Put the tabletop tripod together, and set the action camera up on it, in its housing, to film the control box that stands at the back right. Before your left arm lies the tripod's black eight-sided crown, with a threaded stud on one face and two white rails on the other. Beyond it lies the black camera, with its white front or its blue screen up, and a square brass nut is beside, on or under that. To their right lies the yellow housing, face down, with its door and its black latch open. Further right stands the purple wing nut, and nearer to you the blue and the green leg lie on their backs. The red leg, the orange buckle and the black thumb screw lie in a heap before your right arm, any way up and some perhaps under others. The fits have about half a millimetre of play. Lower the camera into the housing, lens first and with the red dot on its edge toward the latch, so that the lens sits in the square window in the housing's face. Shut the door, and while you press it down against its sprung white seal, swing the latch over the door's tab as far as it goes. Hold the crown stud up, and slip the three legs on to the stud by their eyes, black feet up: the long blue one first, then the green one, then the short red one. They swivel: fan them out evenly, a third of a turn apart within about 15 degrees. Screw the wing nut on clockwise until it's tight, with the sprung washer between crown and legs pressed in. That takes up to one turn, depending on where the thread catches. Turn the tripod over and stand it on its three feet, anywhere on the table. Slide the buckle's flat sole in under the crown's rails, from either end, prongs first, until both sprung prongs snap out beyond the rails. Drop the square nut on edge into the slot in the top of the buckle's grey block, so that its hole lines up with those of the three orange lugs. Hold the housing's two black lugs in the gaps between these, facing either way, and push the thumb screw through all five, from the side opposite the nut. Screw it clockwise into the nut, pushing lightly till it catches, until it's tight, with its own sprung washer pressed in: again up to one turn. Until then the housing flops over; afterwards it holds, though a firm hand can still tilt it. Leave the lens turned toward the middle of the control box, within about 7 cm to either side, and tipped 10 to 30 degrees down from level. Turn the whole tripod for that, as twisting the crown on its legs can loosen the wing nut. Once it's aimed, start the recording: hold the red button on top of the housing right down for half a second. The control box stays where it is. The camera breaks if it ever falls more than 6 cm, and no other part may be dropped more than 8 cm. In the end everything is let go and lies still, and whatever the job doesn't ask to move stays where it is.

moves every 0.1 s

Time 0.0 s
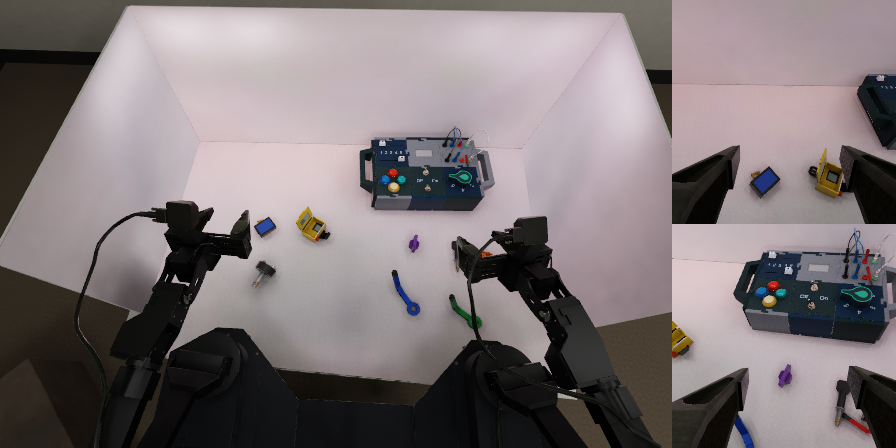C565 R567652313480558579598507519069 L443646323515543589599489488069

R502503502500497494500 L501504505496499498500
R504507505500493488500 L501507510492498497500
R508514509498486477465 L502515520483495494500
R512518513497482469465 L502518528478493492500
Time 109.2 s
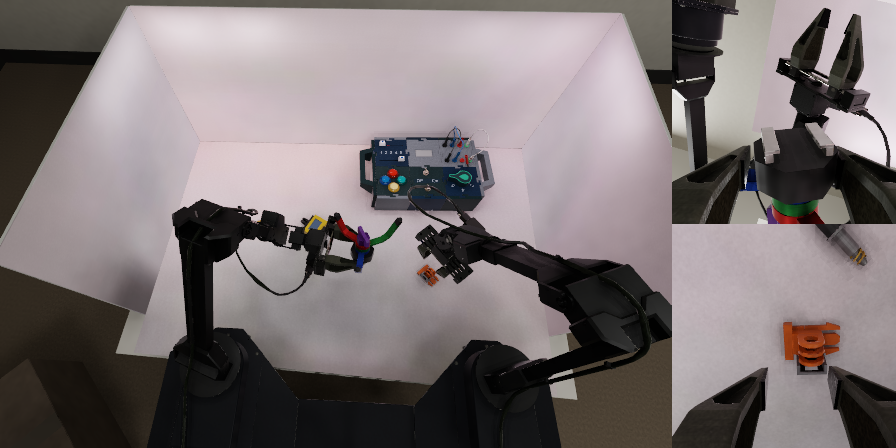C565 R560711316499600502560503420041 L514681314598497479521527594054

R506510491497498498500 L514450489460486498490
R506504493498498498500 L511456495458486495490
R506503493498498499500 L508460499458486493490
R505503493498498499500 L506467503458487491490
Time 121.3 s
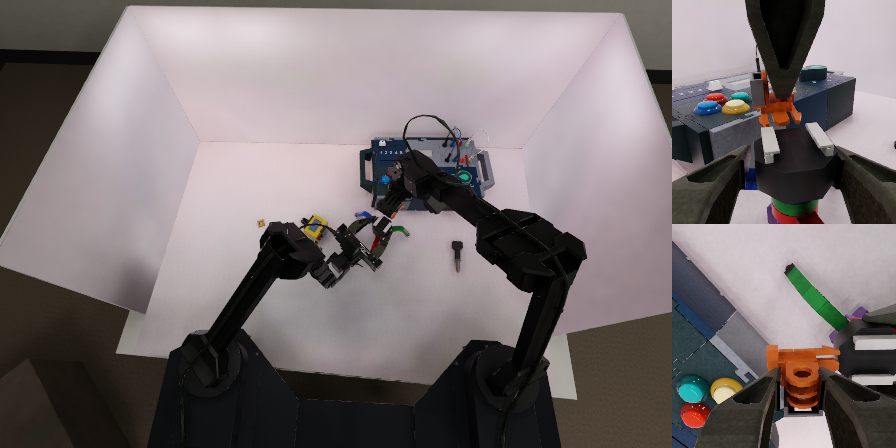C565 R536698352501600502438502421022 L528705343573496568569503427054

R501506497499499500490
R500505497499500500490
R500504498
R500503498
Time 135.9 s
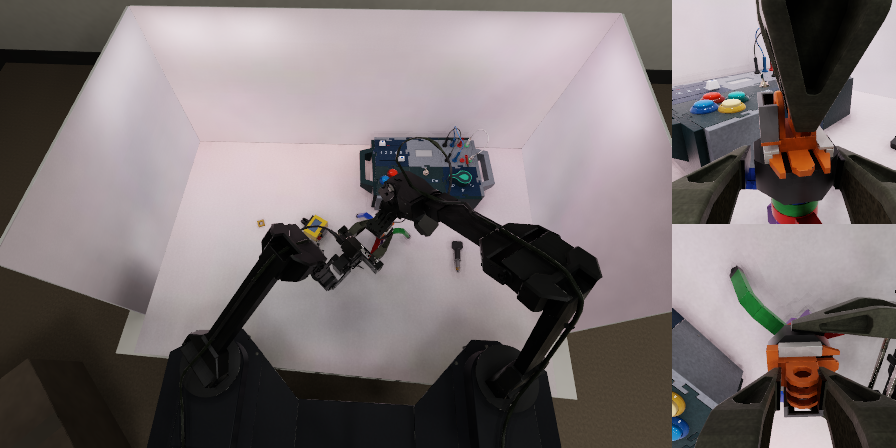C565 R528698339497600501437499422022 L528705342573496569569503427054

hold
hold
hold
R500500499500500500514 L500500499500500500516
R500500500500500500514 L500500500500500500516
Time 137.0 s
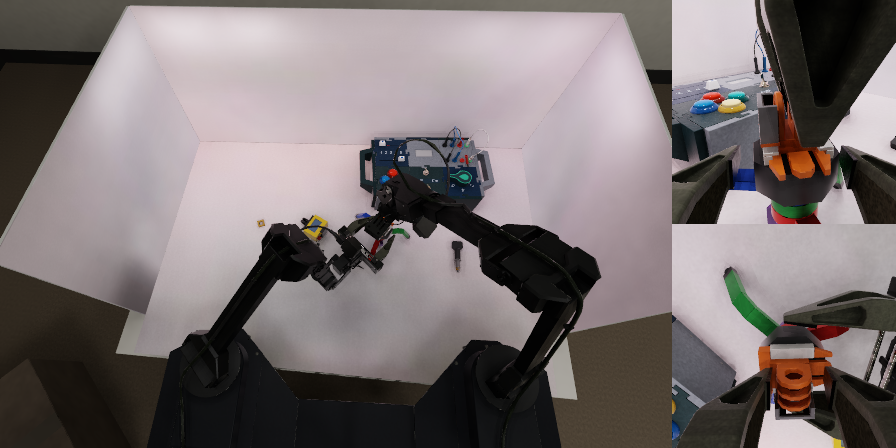C565 R527699338497600500438499422035 L528705342573496569569503427068

R502483503 L489501489
R507473506502495501500 L480500479
R511463510504488501500 L473499473500500501500
R523471517506475500513 L470497479497499507500
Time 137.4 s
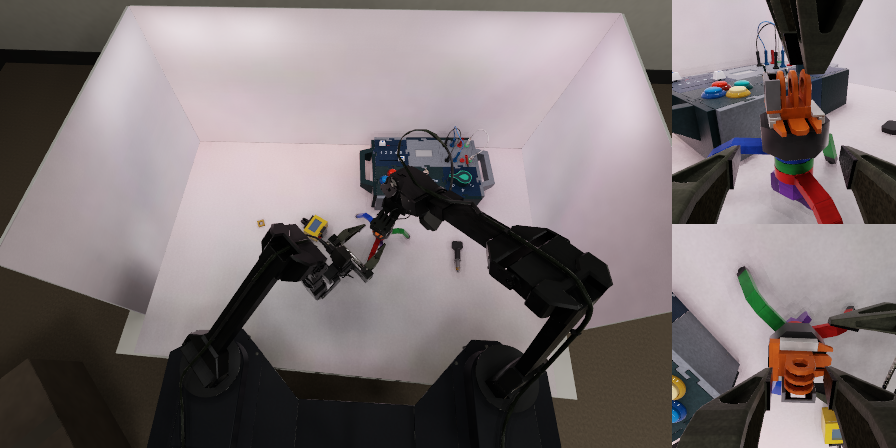C565 R530692339498600500448499414037 L521706335573499569569503427068

R533483521508464499513 L471493487494499514500
R541494521507458497508 L473492499491499521500
R545500517506457496500 L472493508489499526500
R546505511504456495500 L471496513488499528500
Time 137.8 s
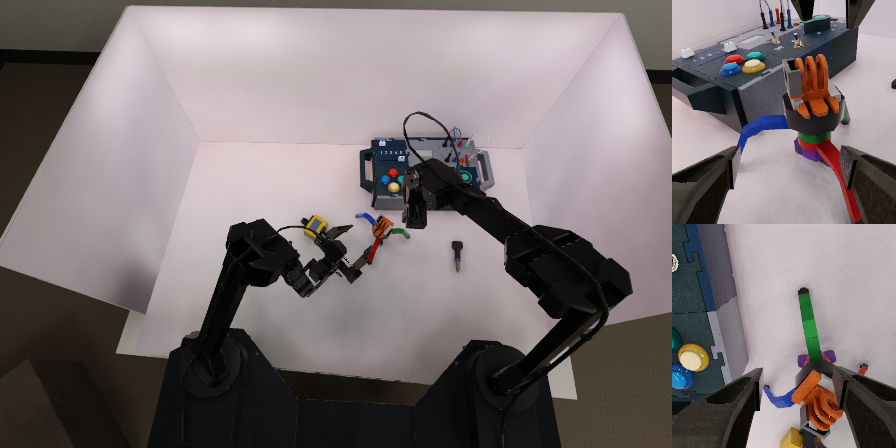C565 R544691345500600505501505400048 L511704335569525568567515427068

R546507508503456494500 L470497513489500528500
R546509504501456493500 L469499515489500528470
R547511501500456493500 L467500516489501528470
R547514497498456493500 L465502519488501529482
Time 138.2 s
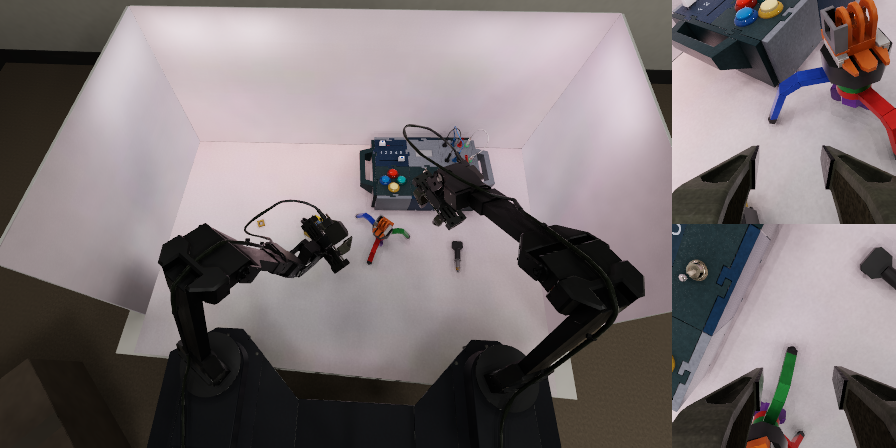C565 R560697345505600505557502418048 L500705339554557562558528423040

R546515494496456493500 L463501523489501529500
R545518490494456494500 L459504522486501529500
R544522486493457495500 L455505522484500529500
R540528485492462496500 L449505522482500530500
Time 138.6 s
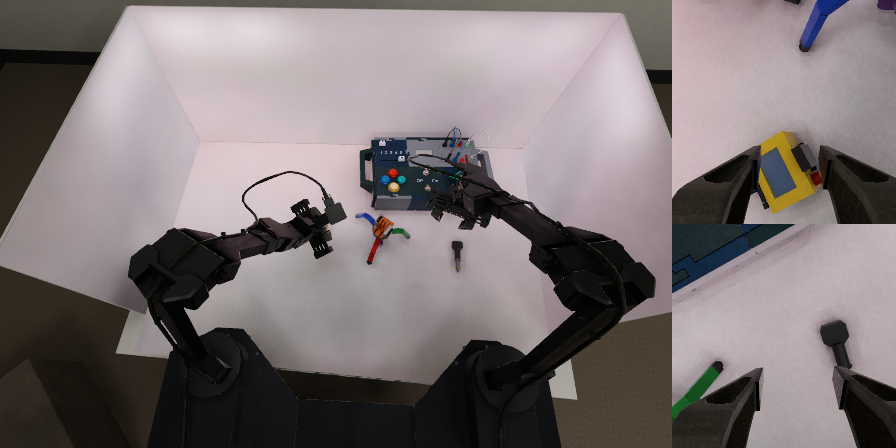C565 R575703341510599502592491462048 L485708346529583548544533416039

R537534483491466497500 L446504521481500530500
R525533487493478498500 L443503518477498529500
R515529492497490499500 L440505515475498529500
R506518496499497499500 L438501514473497528500
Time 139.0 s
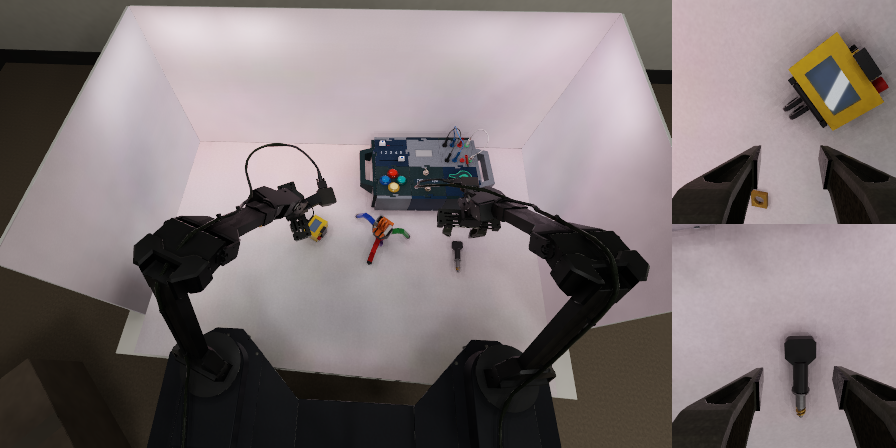C565 R583713338512599497598488487048 L465710351494597522532523408039

R502509497 L438497513471496526500
R502504498 L446501512474495522500
R502502498 L453505512478495518500
R502502498 L468511509487497511500
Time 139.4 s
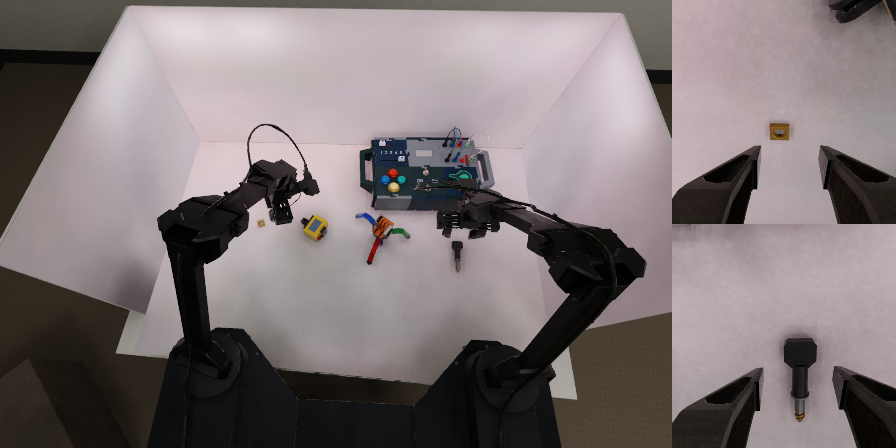C565 R583714337513599497598487488048 L447712354468594492533503405039

R502502498 L480514506494498505500
R501502498 L491509505
R501502499 L497503506
L500499506
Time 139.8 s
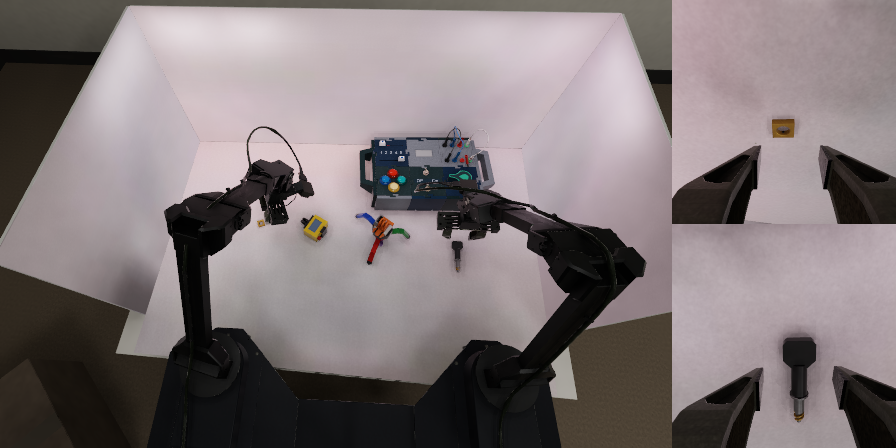C565 R583715337513599497598487488048 L444715354465593487533500406039

L500498506
L500498506
L500498506
L499498504
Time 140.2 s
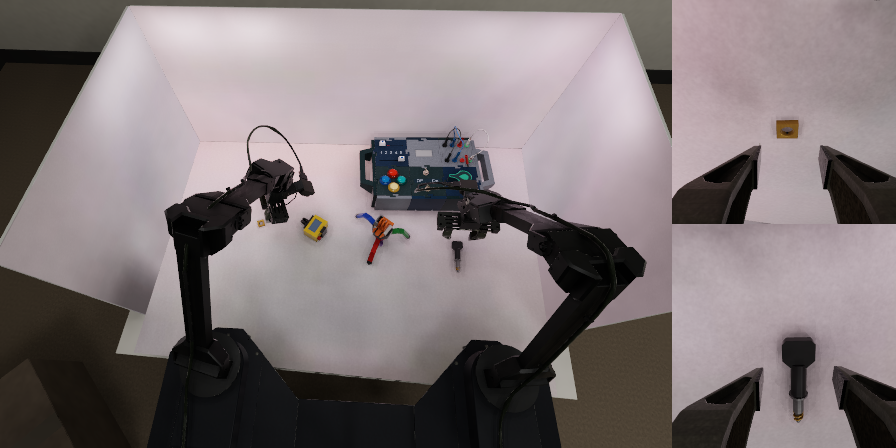C565 R583715337513599497598487488048 L444715355465593488533501406039

L499499502
hold
hold
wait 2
R500505500 L498505498
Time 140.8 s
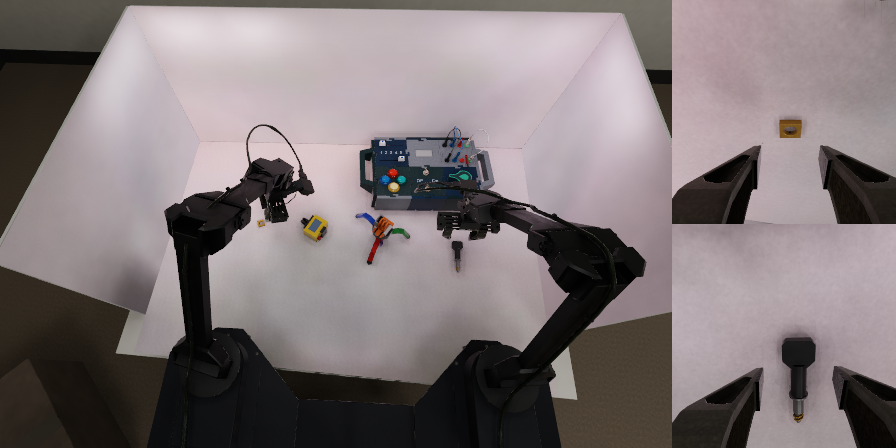C565 R583715337513599497598487488048 L444715356466593489533501406039

R501510499 L496510498
R502514498 L494515497
R503515498 L493517495
R503515499 L493516493
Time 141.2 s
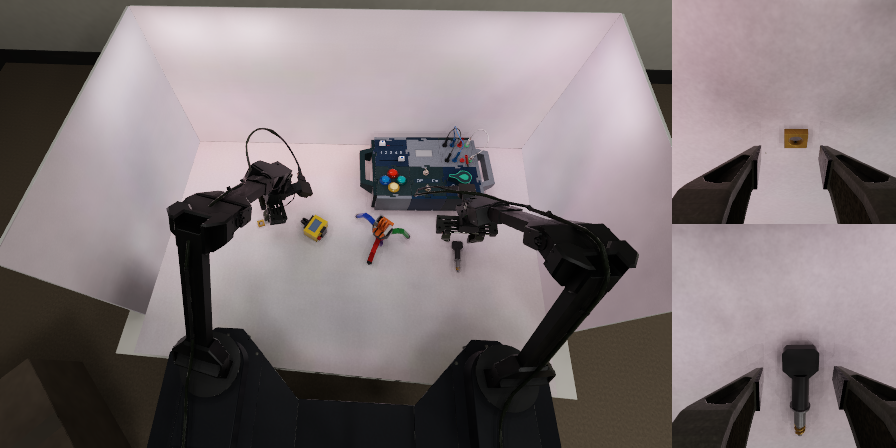C565 R584720337513599497598487488048 L442719356466593490533502406039

R502512499 L494514494
R501510499 L495512494
R501505499 L497509494
R501505499 L497508494
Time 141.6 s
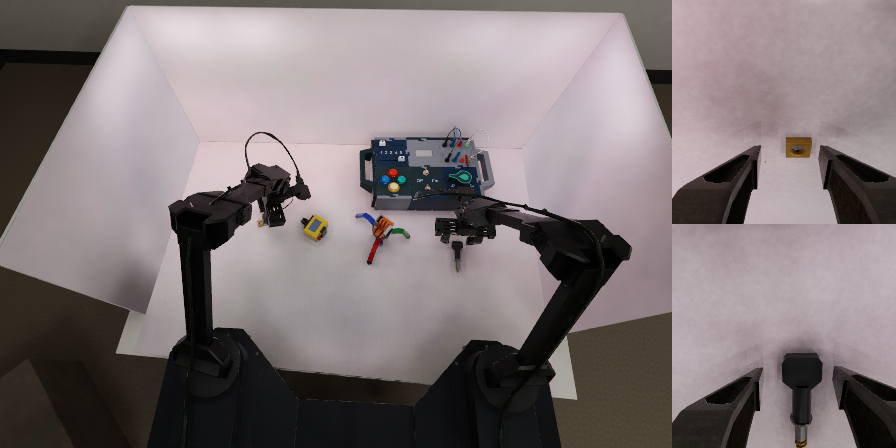C565 R584723336513599497598487488048 L441722356466593490533502406039

R501506500499501500500 L496509494
R501508500 L495510493
R501506501 L496509493
R501502503 L498507494
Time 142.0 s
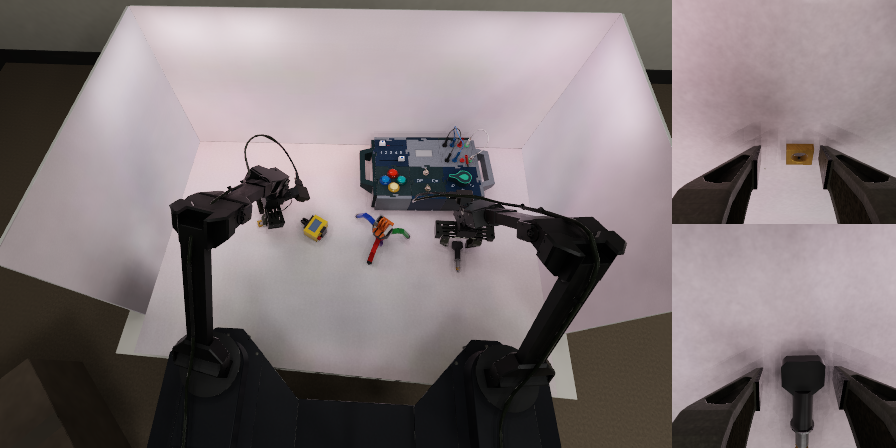C565 R584726335513599495598487488048 L440724356466593490533502406039

R501500504 L498504494
R500499503 L499503495
R500499503 L499503494
R500499503 L499503494
R500499503 L499502495
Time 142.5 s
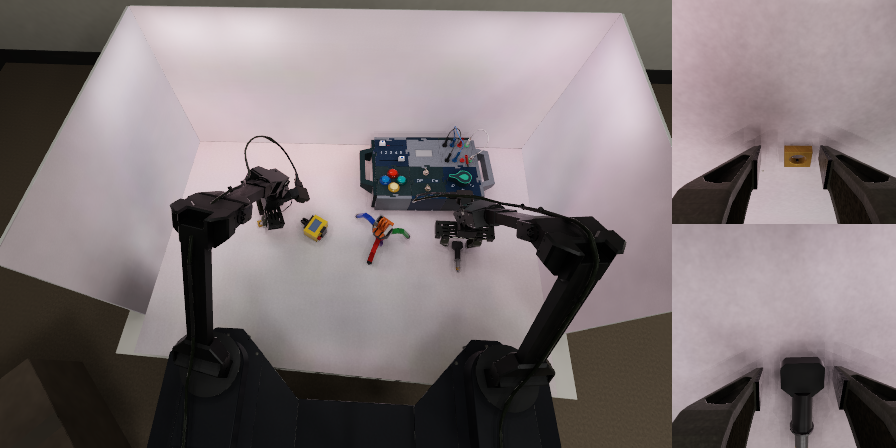C565 R584726335513599495598487488048 L440725355466593489533501406039

R500498503 L499502496
R500499503 L500501498
R500499502
hold
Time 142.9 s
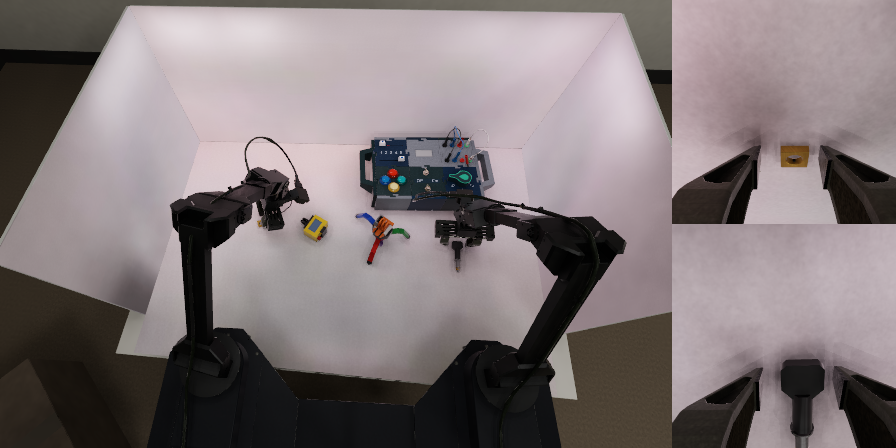C565 R584726336513599496598487488048 L440725355465593489533501406039

hold
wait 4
R499499500500500499470 L500500499499500500470
R499499500500500499470 L500500500500500500470
R499500500500500500482 L500500500500500500483
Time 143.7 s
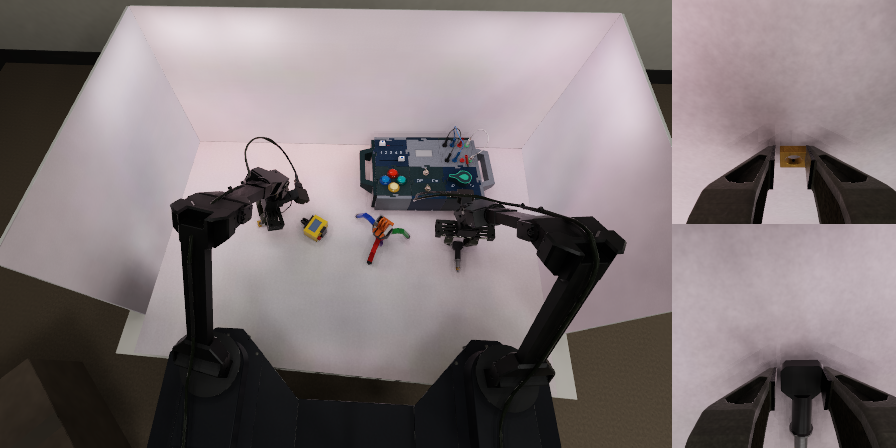C565 R585726336513599496598486487029 L440725354465593488533501406019

R499500500500499500490 L500500500500500500491
R499500501500499500490 L500500500500500500491
R499500501500499500490 L500500500500500500491
R500492500 L500494500
R499485499 L500487500
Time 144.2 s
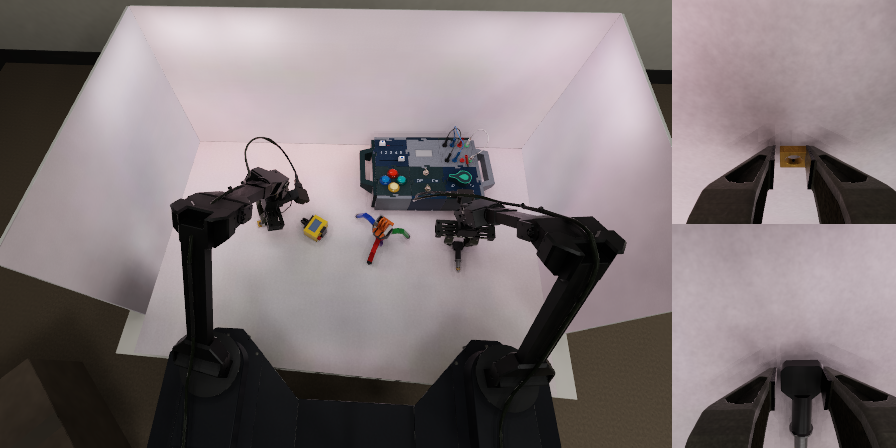C565 R585725336513599495598486487029 L440725354465593488534500406019

R499478500 L511478499497501495490
R500475503 L523468500496503490490
R499482502 L547467501493506480490
R499490501 L567470502491508472490
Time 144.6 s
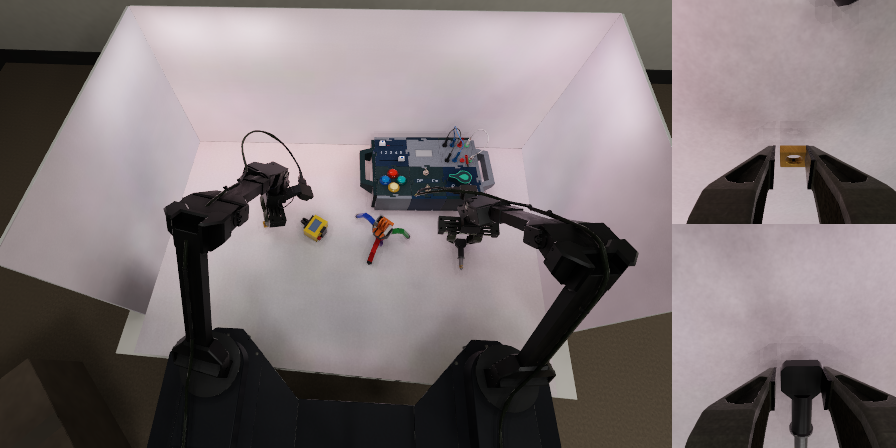C565 R585720336513599495598486487029 L448718351479595478528485405019

R499494501 L579471501490511467490
R499495502 L584471500491513465490
R499495502 L583469499492514463490
R499497501 L581470497493515462490
